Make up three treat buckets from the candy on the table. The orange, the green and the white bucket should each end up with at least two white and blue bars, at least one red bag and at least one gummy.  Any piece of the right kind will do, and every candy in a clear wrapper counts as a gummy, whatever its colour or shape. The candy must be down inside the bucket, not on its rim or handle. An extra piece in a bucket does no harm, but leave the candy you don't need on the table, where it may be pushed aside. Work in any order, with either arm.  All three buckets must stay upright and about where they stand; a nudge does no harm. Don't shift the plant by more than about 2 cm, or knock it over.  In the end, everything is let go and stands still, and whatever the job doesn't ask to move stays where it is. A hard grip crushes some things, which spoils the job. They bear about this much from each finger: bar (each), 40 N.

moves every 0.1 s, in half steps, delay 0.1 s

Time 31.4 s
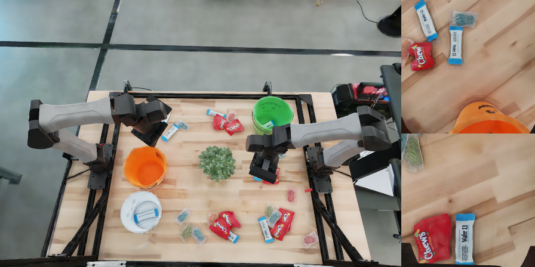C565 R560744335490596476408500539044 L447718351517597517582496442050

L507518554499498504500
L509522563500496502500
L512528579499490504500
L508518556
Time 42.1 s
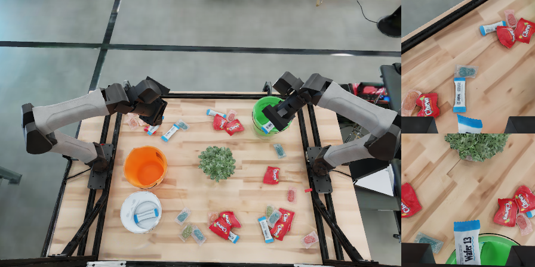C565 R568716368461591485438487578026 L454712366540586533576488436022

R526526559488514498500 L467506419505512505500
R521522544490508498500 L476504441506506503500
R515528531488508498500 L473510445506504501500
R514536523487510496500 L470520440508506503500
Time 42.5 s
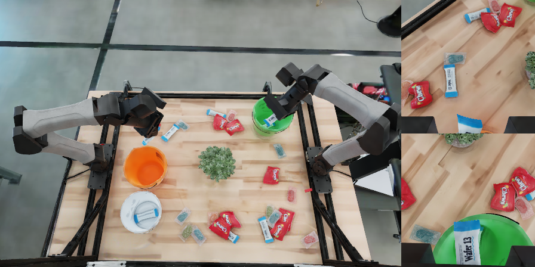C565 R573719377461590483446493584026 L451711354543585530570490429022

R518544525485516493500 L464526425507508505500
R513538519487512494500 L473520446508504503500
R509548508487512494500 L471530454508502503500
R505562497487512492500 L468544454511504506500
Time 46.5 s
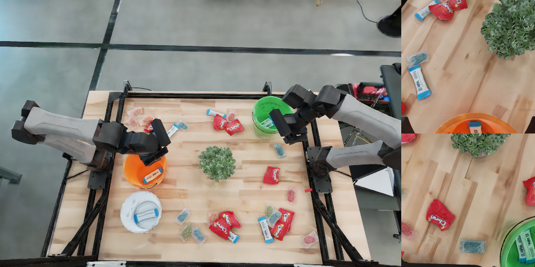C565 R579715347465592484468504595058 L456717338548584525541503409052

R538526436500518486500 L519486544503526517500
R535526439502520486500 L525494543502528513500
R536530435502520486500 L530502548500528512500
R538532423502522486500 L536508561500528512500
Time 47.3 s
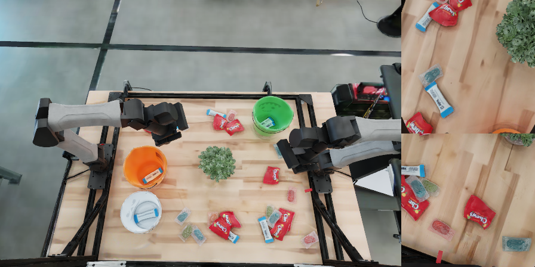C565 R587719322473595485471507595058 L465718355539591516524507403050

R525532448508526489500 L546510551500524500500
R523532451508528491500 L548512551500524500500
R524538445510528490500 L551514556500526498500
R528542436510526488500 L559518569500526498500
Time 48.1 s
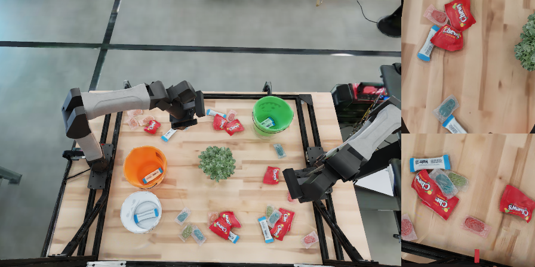C565 R594725301481598492481504598058 L479723373540592507506505400050

R516532454509518495500 L545522557502520498500
R515530452509520497500 L543524556502522498500
R510528441506518499500 L547522557502522498500
R511528425504516499500 L555524569502524498500
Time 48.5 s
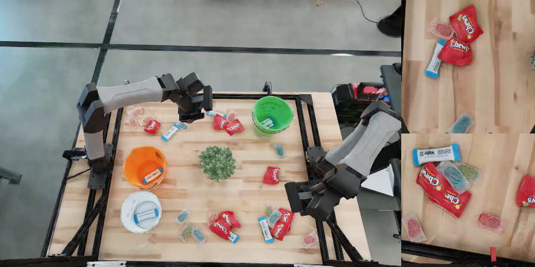C565 R597730292486599498486500599058 L488726382541591503497505400050

R506520440502516500500 L539526556500520500500
R511520439502516502500 L539528556500520500500
R514522433502514502500 L543528558502522498500
R518526422502512502500 L553530568503522496500
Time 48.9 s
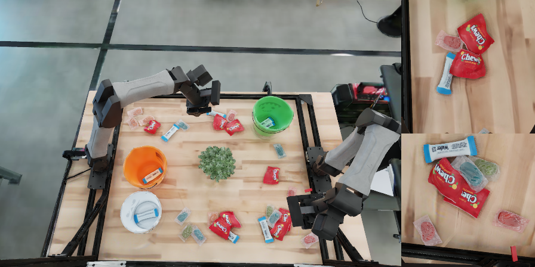C565 R600732283487599500490499599058 L494729390541591500490505401050

R513522439502512502500 L539530556502520498500
R513526448502512502500 L534536551500518500500
R510528453502512502500 L527538541500518502500
R512530455504510503500 L529538542500518500500
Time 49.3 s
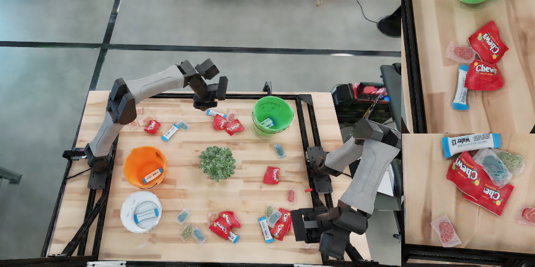C565 R602736273488599501493498600058 L501733399542591497482505402050

R511526463504508503500 L522538536500514502500
R507518471501506504500 L515532529500512502500
R502518476499506506500 L505530517497508504500
R500520480499504506500 L497530508497506506500
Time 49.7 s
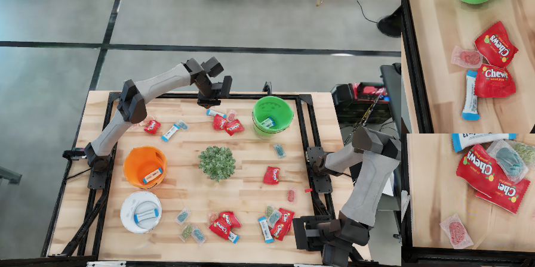C565 R604740267489599503496497600058 L505737403541591494475504403050

R499522482499502506500 L493530503497504506500
R498522486 L491532503495504507500
R498522487 L490534500494504509500
R500522490501502504500 L489538502494504509500
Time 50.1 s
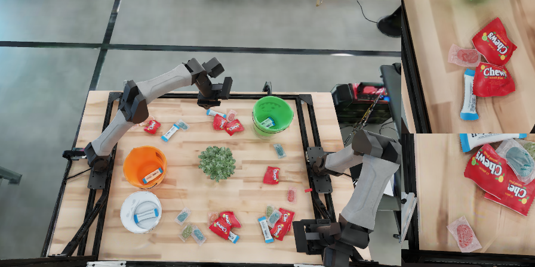C565 R604741265488599501497499600058 L504739403539592492474502404050

R500522490 L491536505495502507500
R501516494 L493528505
R502514498 L495520507
R502512500 L497516508
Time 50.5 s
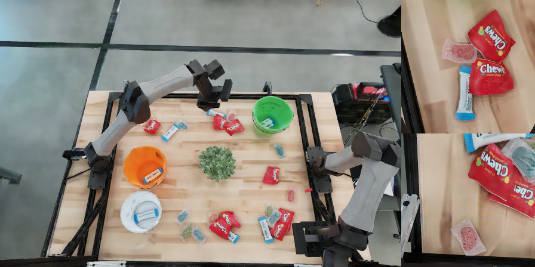C565 R604743263488599500497499600058 L503742402536593490473500404050

R500512500 L497516508
R500512500 L497516508
R500512500 L495516505
R500510502 L495512503
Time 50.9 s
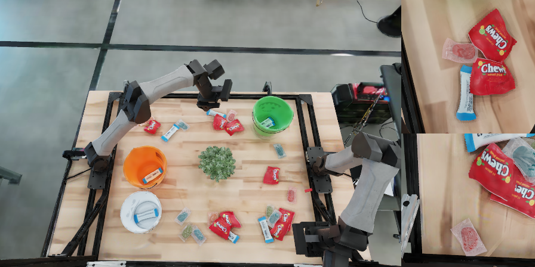C565 R604743263488599501497499600058 L503743403536593489473499404050

R499506504 L498506502
R499504504 L500504498
R501504504 L500504498
R501504504
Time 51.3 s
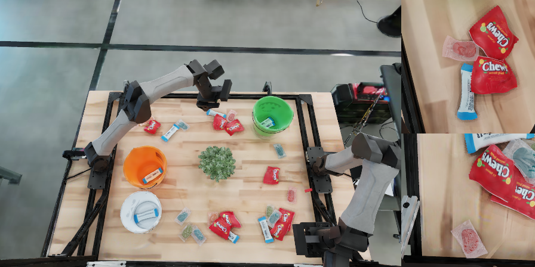C565 R604744262486599501498499600058 L503743403535593489473499404050

R503504505
R503504505
R503504505
R501504504
R501504504
R501502504
hold
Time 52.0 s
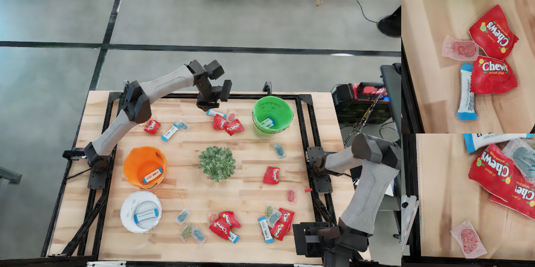C565 R604744263486599502498498600058 L503744403535593489473499404050

hold
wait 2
R495500503499494494500 L502504498499504494500
R490502508500490488500 L505508497496506487500
R490514510501482480500 L507526493493508483500
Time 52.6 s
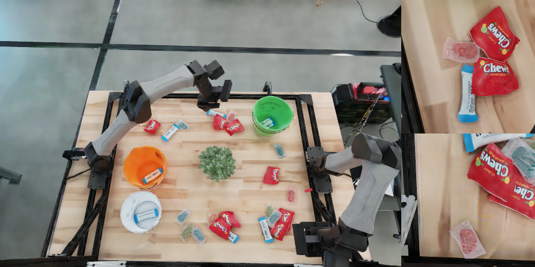C565 R603745263487599502497498600058 L504748403537592488472498404050

R490524512503476474500 L509524494492506478500
R497544504502476476500 L515512497498504479500
R503556496501478482500 L515506495498504486500
R509556497500484488500 L515498495502502490500
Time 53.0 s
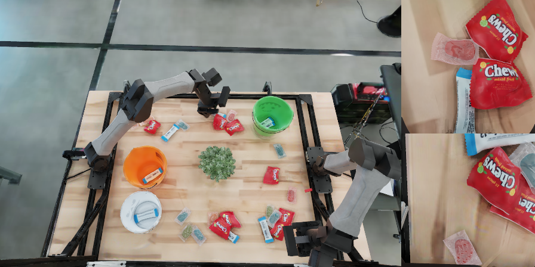C565 R601751264496600503488497599058 L505757402543589483470497405050

R510550504502490490500 L513508494501502492500
R506532503499494492500 L510516492
R504522501499496494500 L506524491
R502514502 L502524490
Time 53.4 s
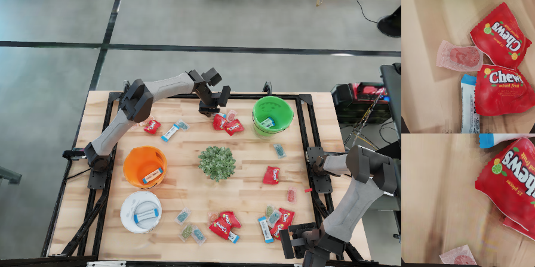C565 R602758264498600503485496599058 L507757403546588485470499405049

R502518502 L500524490
R502516502501498496495 L500524490498502502495
R502516502500500498495 L500524490498502502495
R501516504503500496493 L498522489500502502493
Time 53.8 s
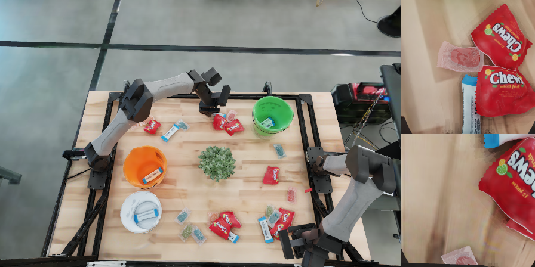C565 R602758263500600501484499599051 L508757404547587484470499405042

R501516508504500499493 L496524489499502504493
R503514509504500499493 L494524487497502504493
R500512510504500499493 L495522491499500506493
R500512510504500499493 L494522491499500506495
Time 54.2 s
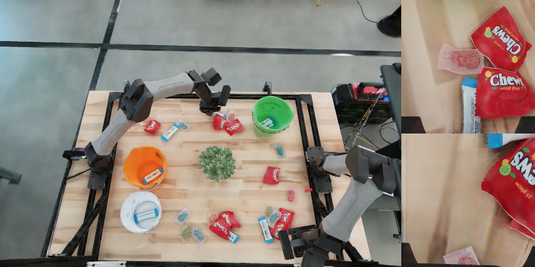C565 R602758263500600501484499599044 L508757403548586484470499405034

R500514510504500499493 L494522491501502506493
R500514510504500499493 L494522491499502506493
R500512510504500499495 L494522491499502506495
R500510510504500499493 L494522491499502506493
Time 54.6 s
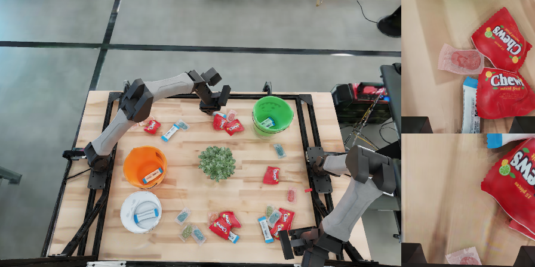C565 R602758263500600501484499599031 L508757403548586484470499405027

R498510510504500499493 L494522491499502506495
R501508508504500499495 L494522491499502506495
R501510508504500499493 L494522491499502506506
R501510508504500499506 L494522491
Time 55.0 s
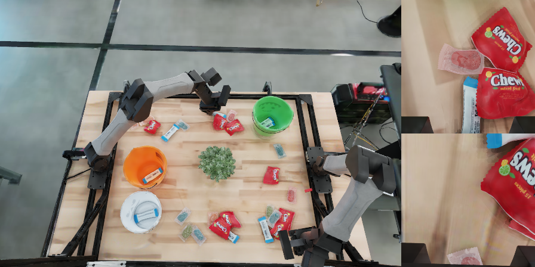C565 R602758263500600501484499599030 L508757403548586484470499405027

R501510508 L494522491
R498494502498500500500 L497506493502502502500
R495480495493500503500 L499492496504500501500
R490454486483500507500 L504464499507502495500
R486428475474500512500 L508438501510502492500
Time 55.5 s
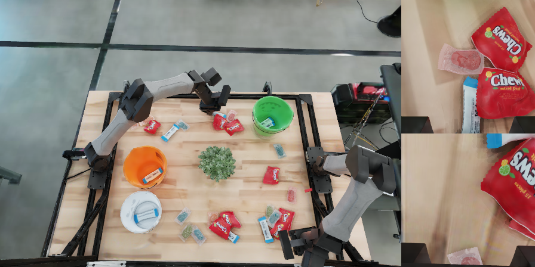C565 R602758263500600500484500599030 L508757403548586484470499405027

R484406473471500513500 L511410504513500486500
R488400478476500510500 L515382507518500481500
R489426484484500507500 L517386507516500480500
R486448477487500506500 L517398509515500484500
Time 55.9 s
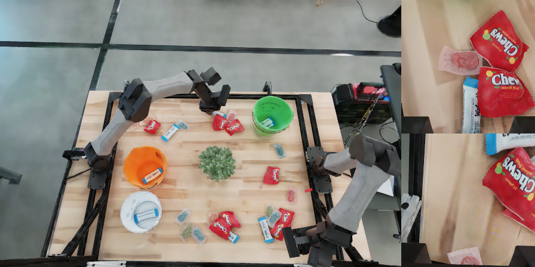C565 R602748262496600492484507598030 L508754403550586486470502405027

R486462475487500506500 L511424506510500488500
R489466480489500504500 L508442503508500491500
R489466480489500504500 L508444503508500491500
R489466482489500504500 L508444503508500491500
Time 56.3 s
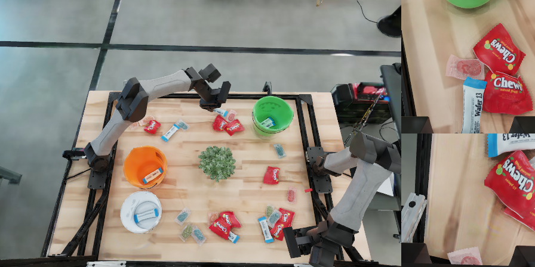C565 R601746261496600491484508598030 L509749404552584487470505405027

R491470482489500504500 L508448503507500493500
R494480489493500503500 L506458503505500495500
R497492495 L504476503
L504492503
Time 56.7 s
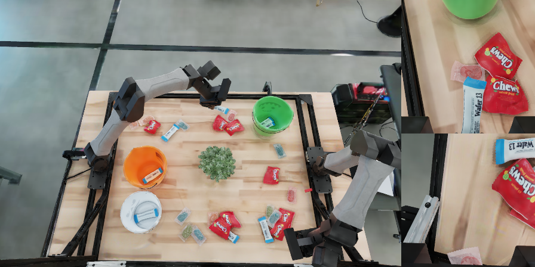C565 R600743259494599487484512598030 L510743404554583489470508405027

L503496505
L504498503
hold
L500504500
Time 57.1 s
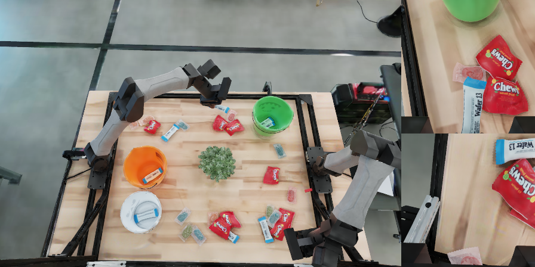C565 R600743259494599487484512598030 L510742404555583490470509405027

L500506500
L500506500
L500506500
L498508500
L498508500
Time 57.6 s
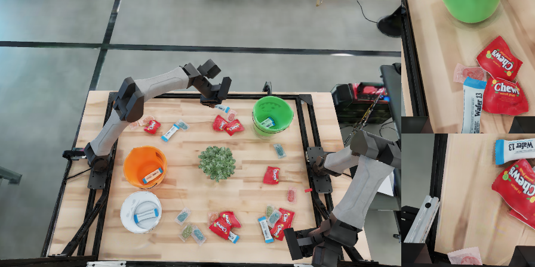C565 R600743259494599487484512598030 L510741404555583490470509405027

L498508500
L498508500
L498508500
L498508500
L498508500
L498508500
R492482501495500503500 L497486493500500498500
R484462501491500506500 L496464489503498496500
R478452522490498508500 L478454466500496500500
R473448538490498508500 L461444444497494504500
R474454554494496509500 L451434431495492505500
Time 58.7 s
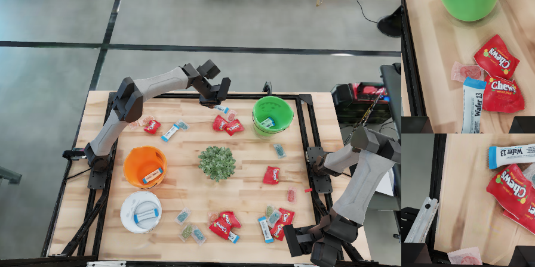C565 R598738262492599485484514598030 L509740402554584490470508405027

R484472546499496506500 L463442445495492503500
R488484559501494506500 L459450446496490501500
R485490575505494505500 L452462441497488504500
R482488590505494505500 L445462431497486506500
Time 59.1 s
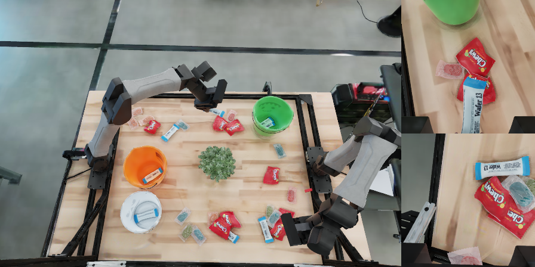C565 R593731269488598481484517597030 L502733393552585489472505404027

R490494571505494505500 L465462447498490500500
R492498570505492505500 L467456447500488498500
R490498578507492505500 L461460446500486498500
R486496591507494505500 L453462435498486500500
